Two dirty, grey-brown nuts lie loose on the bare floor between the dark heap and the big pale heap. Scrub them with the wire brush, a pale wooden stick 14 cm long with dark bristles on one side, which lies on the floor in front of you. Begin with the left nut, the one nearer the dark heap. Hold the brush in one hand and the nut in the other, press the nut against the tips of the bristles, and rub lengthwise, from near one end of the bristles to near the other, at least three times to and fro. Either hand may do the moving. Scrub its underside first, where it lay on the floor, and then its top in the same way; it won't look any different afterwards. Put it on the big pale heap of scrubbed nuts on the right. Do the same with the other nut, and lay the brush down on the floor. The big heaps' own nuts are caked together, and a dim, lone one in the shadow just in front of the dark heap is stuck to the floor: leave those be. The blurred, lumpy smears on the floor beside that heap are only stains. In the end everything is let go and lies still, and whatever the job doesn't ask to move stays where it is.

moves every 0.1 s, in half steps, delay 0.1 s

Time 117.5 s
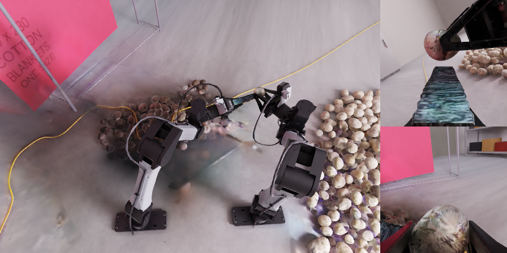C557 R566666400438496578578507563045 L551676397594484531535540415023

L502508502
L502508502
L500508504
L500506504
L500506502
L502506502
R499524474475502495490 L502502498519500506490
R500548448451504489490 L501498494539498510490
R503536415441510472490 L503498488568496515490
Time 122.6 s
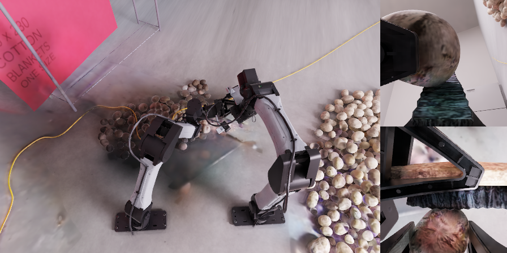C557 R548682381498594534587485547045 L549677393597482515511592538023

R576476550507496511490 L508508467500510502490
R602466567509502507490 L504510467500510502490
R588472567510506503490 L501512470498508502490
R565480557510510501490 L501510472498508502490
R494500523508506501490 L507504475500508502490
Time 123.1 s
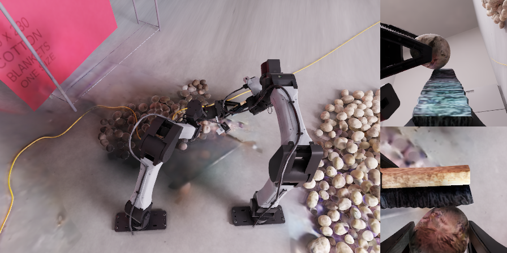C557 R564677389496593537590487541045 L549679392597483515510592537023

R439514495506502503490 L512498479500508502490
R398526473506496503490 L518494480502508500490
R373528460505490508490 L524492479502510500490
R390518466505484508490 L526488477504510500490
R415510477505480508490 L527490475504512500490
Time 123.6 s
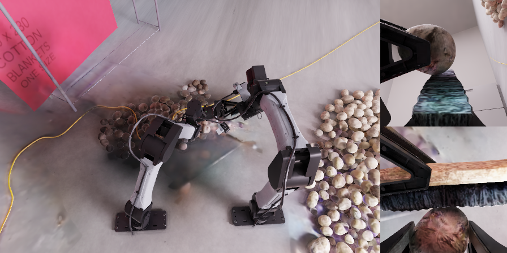C557 R552681384499594535589485543045 L549678393597483516510592537023

R483498508505486510490 L521500472502512502490
R534488531505490510490 L515506468500512502490
R574476550507496511490 L510508467500510502490
R600466567509502507490 L504510465498510502490
R588472565510506503490 L502514468498508502490
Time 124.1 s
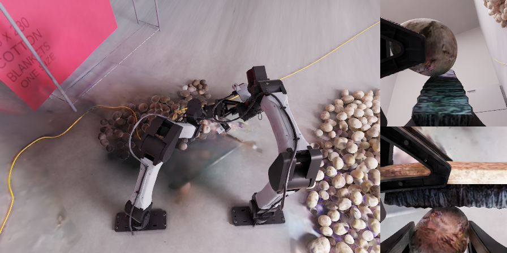C557 R558678386495593536589488544045 L549678393597482514511592537023

R565482557510508503490 L503512470498508502490
R494500521508504503490 L509502475500508502490
R437514495506500503490 L514494480502508500490
R396526471502494504490 L518492482502508500490
R369530458503488508490 L524488481502508500490
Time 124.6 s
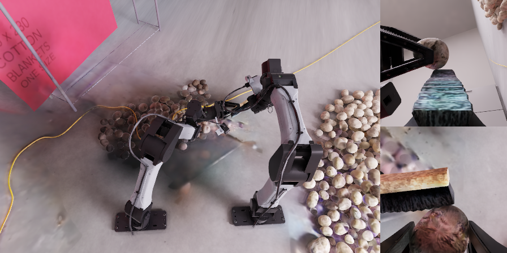C557 R562678389500593537591485539045 L549679393597484515510593536023

R387520464503484508490 L526488477504510500490
R411514474503480510490 L527492475504512500490
R481498506505486510490 L521498470502512502490
R534486531505490511490 L517504468502510502490
R572476550507496511490 L510506465500510502490
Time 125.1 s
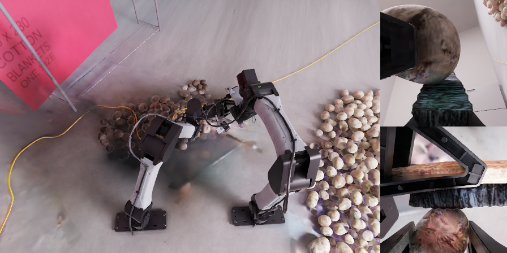C557 R549682381496594534587487548045 L549677393597482515511592538023

R598468566509500507490 L506508465500510502490
R580472566511498505490 L502510466500510502490
R553480559512492503490 L500506468500508502490
R534504500506490503490 L503500470502508502490
R529526449502494504490 L505496473502508500490
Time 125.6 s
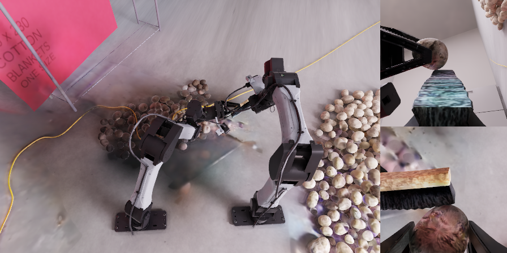C557 R565677390496593538589486542045 L549680392598484514510593536023

R516526446500494504490 L505490475504508500490
R508510465 L506488479504506500490
R498496498506494503490 L504488481
R496504502504496504490 L504488483
R496506502 L503486488
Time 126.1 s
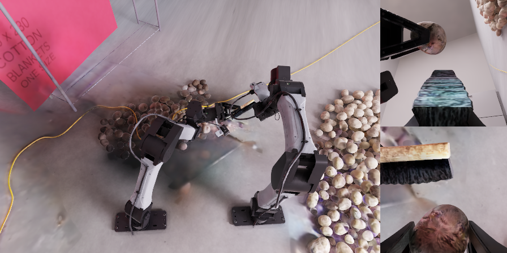C557 R568679383495593538589487544045 L550681390598485511510593535023

R498508500 L499482492
R498506500 L498480496
L498482498
L498488500
hold
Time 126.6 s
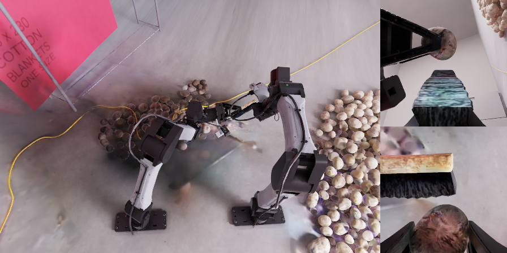C557 R567680384494592539589487545045 L550679388598484510512592537023

hold
L500504502
L500504502
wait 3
L500504502
hold
hold
R521502486498504500490
R541502473498510500490
R576498437498538502490
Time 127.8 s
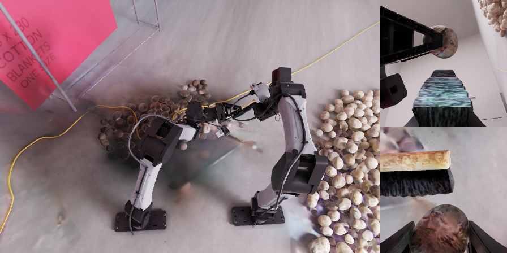C557 R569680383494592539589488543045 L550679388598484510512592537023

R596490407500560504490
R610480383505582506490
R615476375507596505490
R613478375505602508490
R611484377503604508490
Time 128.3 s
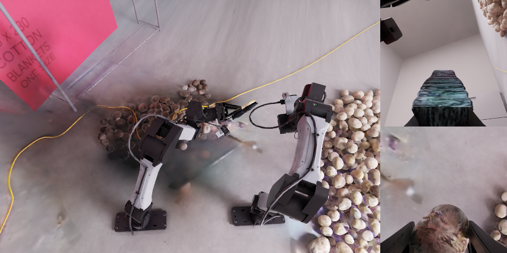C557 R591676363510590542599489499045 L550679388598484510512592537023

R611488377503606510490
R611490375503606510490
R613488371505606510490
R615486371507604507490
R617480372506600503490
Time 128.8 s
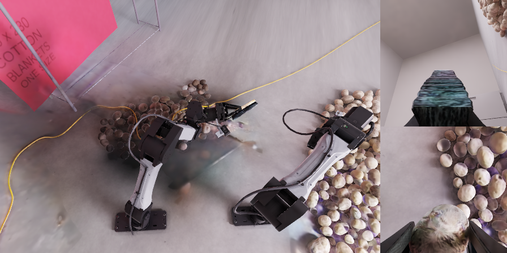C557 R618674334534590529570497428045 L550679388598484510512592537023

R619476378506594501490
R611482391504578502490
R598490403504564502490
R573494430502544502490
R559492451502530498490
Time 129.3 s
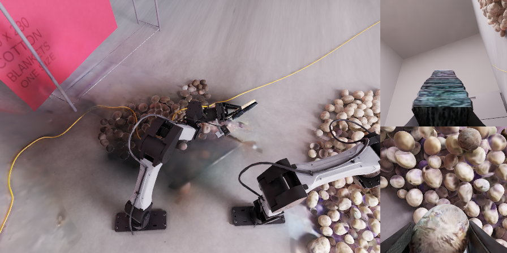C557 R637672311541591511525501403045 L550679388598484510512592537023

R538488476500516496490
R525488489500510496490
R518488498500506496490
R516488498500504496490
R516490498
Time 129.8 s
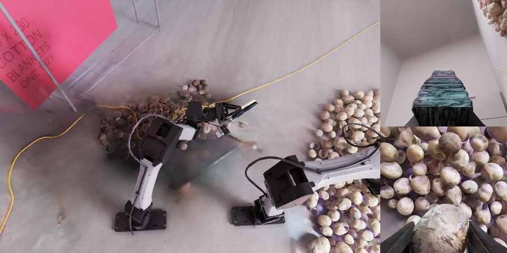C557 R640672308541590510520502402045 L550679388598484510512592537023

R516490498
R514492496
R508496497
R504498498
hold
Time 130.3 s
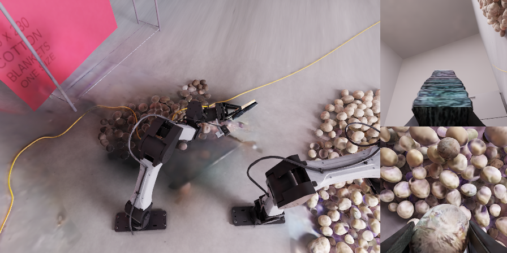C557 R642671308542590509518501402045 L550679388598484510512592537023

hold
hold
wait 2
R513508511494484499490 L496500496487494491490
R524518519486466500490 L493498493474490485490
R538542532478446504490 L493516477456486481490
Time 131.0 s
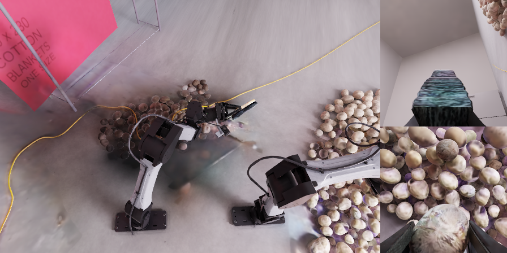C557 R643672308543590509520500402045 L549679389598483512512593535023

R546560537473430507490 L496526462441486476490
R549574543469420509490 L497530456433486475490
R549580543469416507490 L496520460428486472490
R545590541472424505490 L493510469428484470490
R543600540476432505490 L489504475426482468490
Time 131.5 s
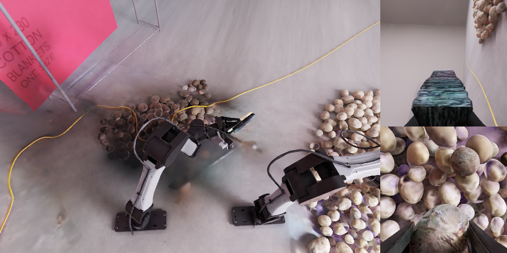C557 R652685314533594508555488418045 L550692381595486528516598495023

R526612531485452506490 L489502477426480468490
R511624523489468507490 L489498477426480466490
R496616515493480509490 L492492479428480466490
R493600513497486506490 L492486479428480464490
R491582511496490504490 L490486481428480464490
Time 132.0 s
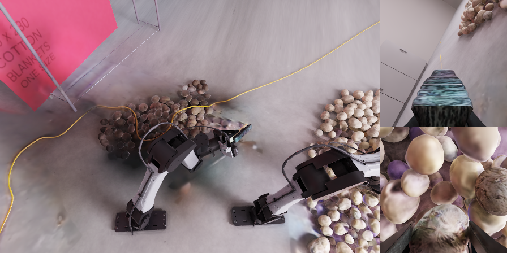C557 R657706318527596507573485433045 L550704374589495545529582450023

R487572509499492506490 L492494481426480466490
R483560508499492506490 L492502481424480468490
R479550506499492508490 L494508481422482470490
R476538505497492508490 L494508481424482470490
R474534505497492510490 L496508480426484470490
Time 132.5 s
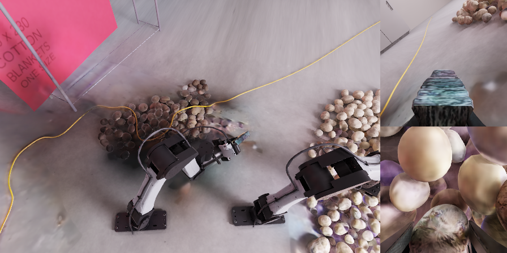C557 R658714318528596507573484434045 L549710369583508555546546424023

R474534505497494510517 L498504480432484471490
R474534505497494510517 L502500480439486473490
R474534505497494510515 L502494484455490473490
R474530505497494510500 L504488485467494473490
R458508499496494519500 L502506486480496482490
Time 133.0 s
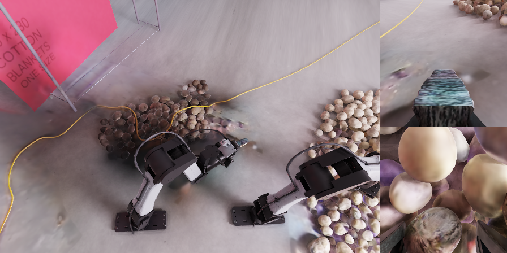C557 R657717318527596507574484435061 L549715365579521558558506419023

R443486490495496525500 L502526486489498489490
R447438490496498521500 L500534486493500495490
R449394490496498519500 L499534490
R461370494499500510500 L501506494501502492490
R482356498504500498500 L502500496501502494490
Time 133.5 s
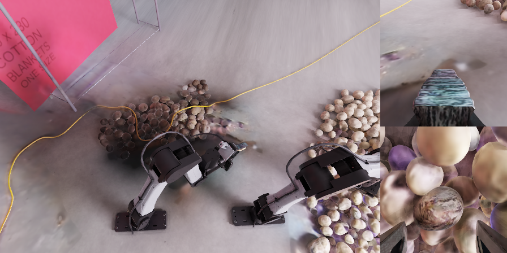C557 R654708318520598505576487437061 L549721364578523558560500420023

R484384500503500494500 L501498494
R482416498 L501498494
R480450498 L501498494
R482466498 L501498494
R484476500 L501498494
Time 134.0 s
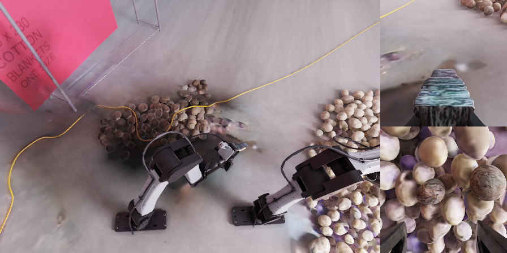C557 R654694318524597506576485437061 L549722364578522558560500420023

R486480500 L501498494
R490478501 L502498496
R492478501 L502498498
R494478501
R496482502
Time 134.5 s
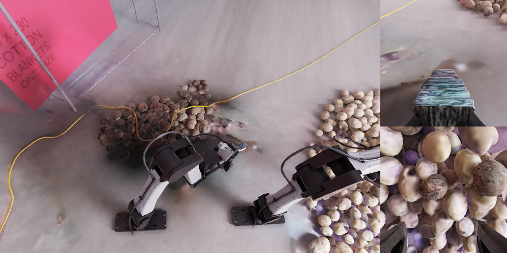C557 R653693318522597505576486437061 L549722363578521558560500420023

R496486502
R498490502
R500496502
hold
hold
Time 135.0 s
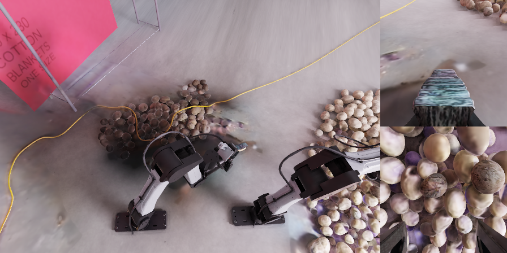C557 R653691318523597506576486437061 L549722363578521558560500420023

hold
L498512498496500504509
L496526496493500509500
L493532495489500513500
L491538493488500517500
L489542491484500522500
L487546489483500526500
L485548490481500528500
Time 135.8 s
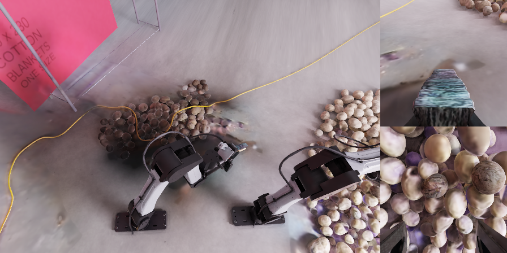C557 R653691318523597506576486437061 L549722363578523558559500420023

L485550490479500528500
L487540491483500524500
L491526495486500520500
L494518497490500515500
L494518497489500513500
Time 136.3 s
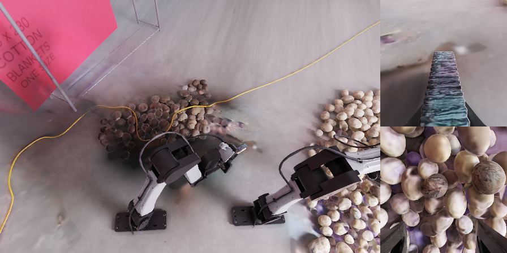C557 R653691318523597506576486437061 L548726362576533556559500420023

L494518497491500513500
L494518497491500513500
L494518497491500511522
L494518497493500511522
L496508498496500504513
